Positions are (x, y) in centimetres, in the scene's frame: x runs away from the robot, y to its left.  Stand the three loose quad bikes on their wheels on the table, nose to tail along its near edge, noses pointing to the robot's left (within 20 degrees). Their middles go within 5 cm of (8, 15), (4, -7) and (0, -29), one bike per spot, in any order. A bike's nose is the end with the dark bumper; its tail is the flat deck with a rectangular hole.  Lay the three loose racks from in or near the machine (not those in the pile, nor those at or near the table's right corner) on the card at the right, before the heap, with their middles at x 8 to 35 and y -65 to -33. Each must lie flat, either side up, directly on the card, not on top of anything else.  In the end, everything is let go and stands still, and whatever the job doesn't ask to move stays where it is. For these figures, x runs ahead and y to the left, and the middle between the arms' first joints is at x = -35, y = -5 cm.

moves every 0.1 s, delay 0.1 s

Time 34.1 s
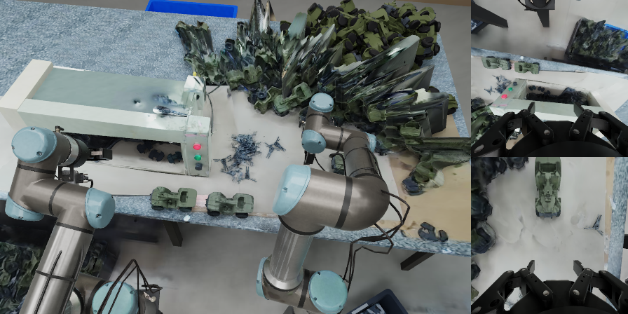C558 R575792438500600500494500400087 L396716387498588547400501495087

R625507502
R620507494
R613507490
R592506489
R563504491
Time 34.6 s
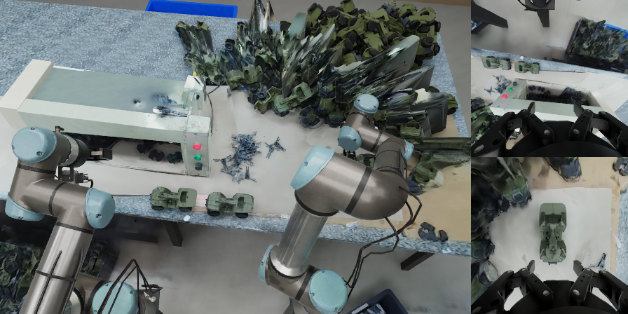C558 R612794439499600500494500400087 L396716387498588547400501495087

R538502495
R520501498
R510500499
R505499500
R502499501
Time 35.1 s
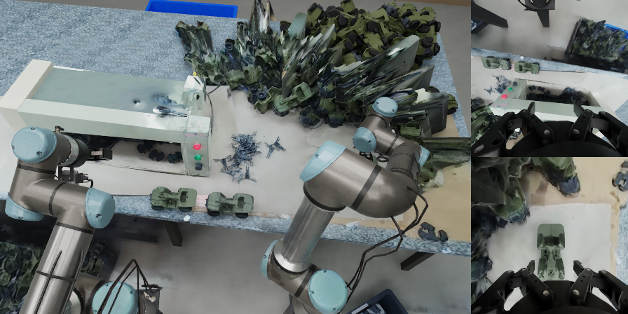C558 R624795437499600500494500400087 L396716387498588547400501495087

hold
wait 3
R502503502500499500492
R503507503500500500492
R504511503500500500483
R504515504500500500484
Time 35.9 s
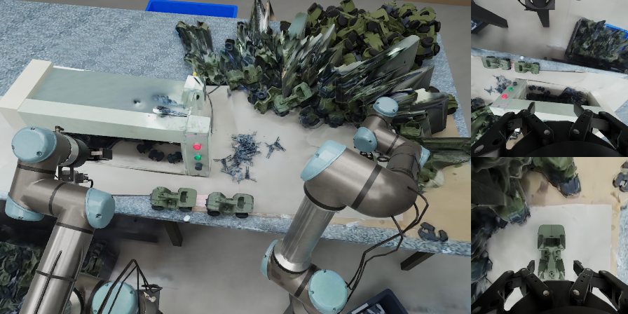C558 R625796437500600500495500400083 L396716387498588547400501495087

R504517503500500500483
R503518502500500500483
R502519501500500500483
R501520499500500500483
R500516499500500500491
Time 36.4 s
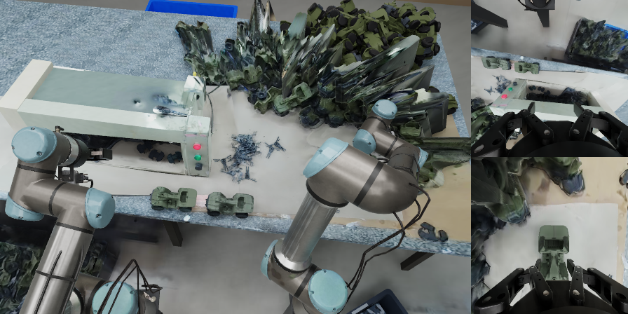C558 R626800438500600500495500400062 L396716387498588547400501495087

R500513499500500500492
R500509499500500500460
R500507499500500500460
R500504499500500500460
R500503499
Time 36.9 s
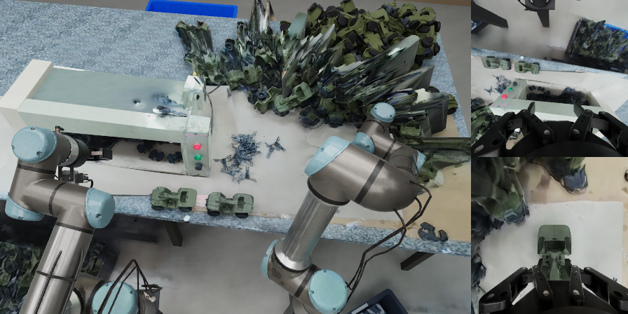C558 R626804438500600500495500400045 L396716387498588547400501495087

R500502498499500500463
R499502498499500500480
R499501498499500500482
R499501498499500500482
R499501499500500500482
hold
R499496499
R499491499
R499479499
R500468499
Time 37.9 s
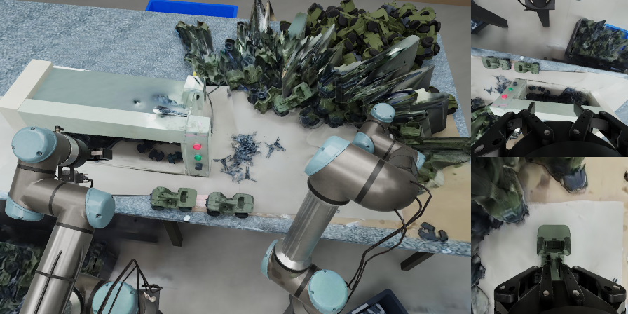C558 R626804438500600500495500400018 L396716387498588547400501495087

R500453500
R500442500
R500433500500501500490
R500428500
R500444499
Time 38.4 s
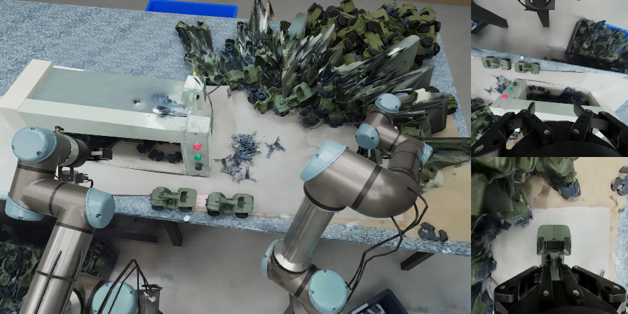C558 R626788438500600500495500400018 L396716387498588547400501495087

R500460499
R500477499
R500487499
R500493500
R500496500
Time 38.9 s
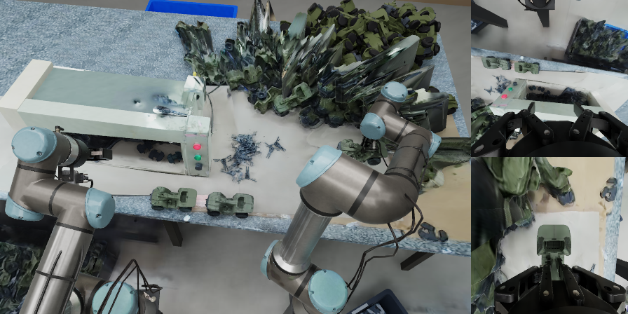C558 R626779438500600500494500400018 L396716387498588547400501495087

R500497500
R500498500
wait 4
R492501498
R472503492
R442508483
R408515469
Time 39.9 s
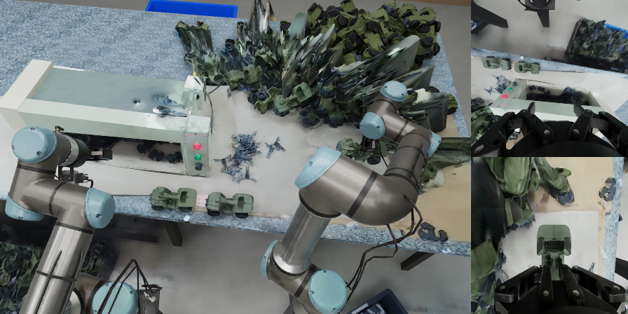C558 R624778437500600500494500400018 L396716387498588547400501495087

R379522452
R398519457
R386525442
R380531427
R404526438
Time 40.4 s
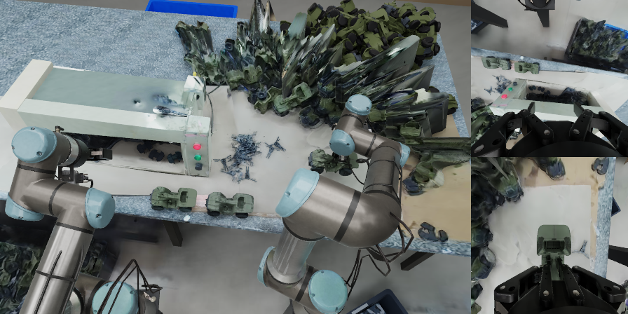C558 R593783426500600500494500400018 L396716387498588547400501495087

R399532424
R403536415500501500490
R425530430
R429532426
R441530431
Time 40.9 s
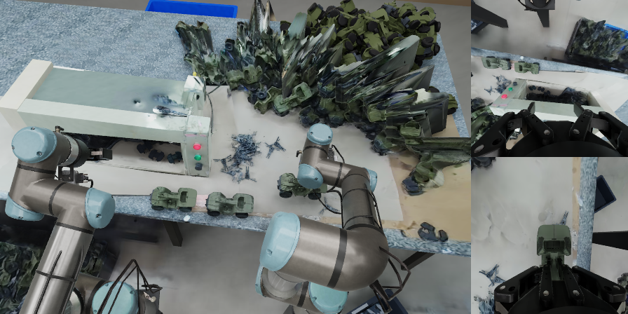C558 R564792404500600500493500400018 L396716387498588547400501495087

R453526441
R467519457
R480512473
R490507485
R495504493
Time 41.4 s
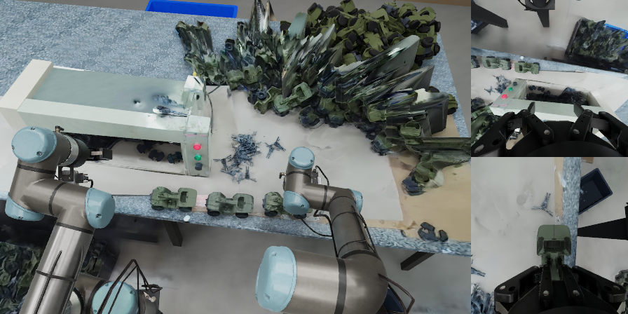C558 R551798388500600500493500400018 L396716387498588547400501495087

R498503496
R499502498
R499502498
R500502499
R500501499
R500501499
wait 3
R500502499
hold
hold
R500506499
R500510500
R500512500
R500513500
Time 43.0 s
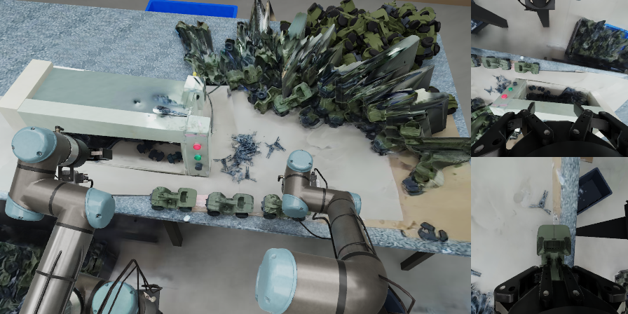C558 R550800387500600500493500400018 L396716387498588547400501495087

R500512500500500500540
R500510500500500500540
R500507500500500500540
R500504500500500500540
R500503500500500500540
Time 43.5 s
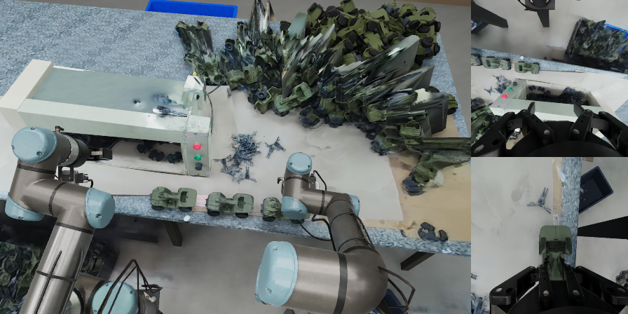C558 R550803387500600500493500400046 L396716387498588547400501495087

R500501500500500500540
R500496500500500500530
R500490500499500500530
R500477500499500500518
R500466501
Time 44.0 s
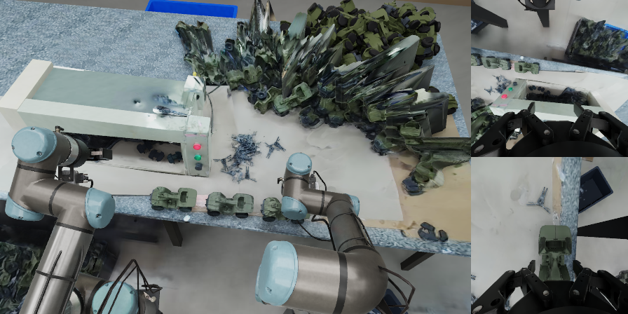C558 R550803387500600500493500400086 L396716387498588547400501495087

R508453498
R516443495
R530441491
R542442487
R552446484
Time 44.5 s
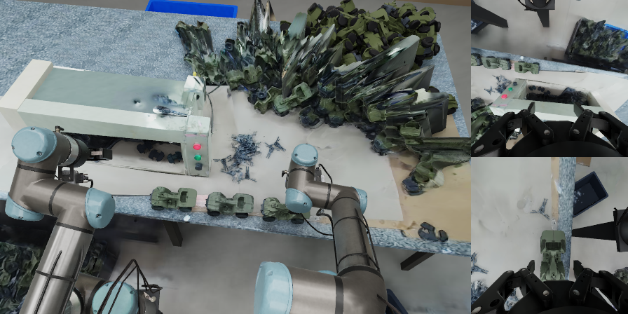C558 R554790386500600499493499400087 L396716387498588547400501495087

R558450482
R546463486
R532475490
R518486494
R509492497
